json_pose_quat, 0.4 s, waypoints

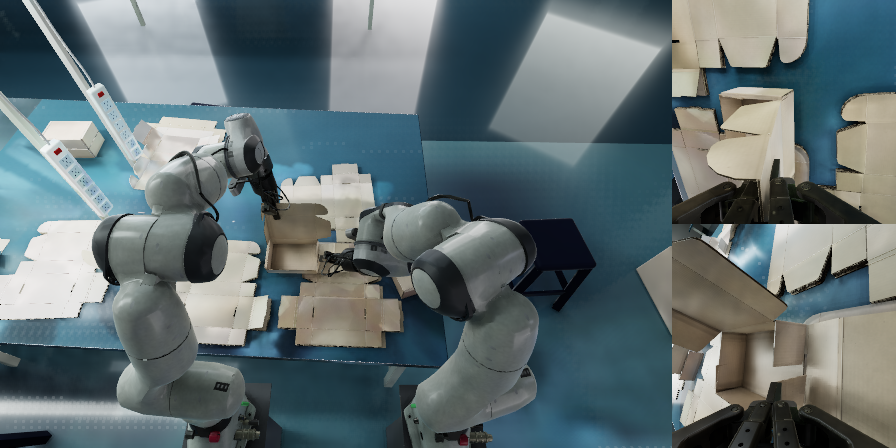R 454 33 93, 35 71 -61, 15 -69 -71, 0. L 555 186 199, -23 -21 -95, 97 -4 -23, 3. Camera -138 -7 1170, 56 0 -83, 1 -100 1
{"right": {"position": [0.454, 0.033, 0.093], "rotation": [0.395, -0.898, 0.001, -0.195], "gripper": 0.000}, "left": {"position": [0.555, 0.186, 0.199], "rotation": [0.005, -0.703, -0.693, 0.158], "gripper": 0.003}}

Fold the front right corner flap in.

{"right": {"position": [0.461, 0.000, 0.090], "rotation": [0.364, -0.914, -0.001, -0.180]}, "left": {"rotation": [0.004, -0.703, -0.694, 0.157], "gripper": 0.000}}
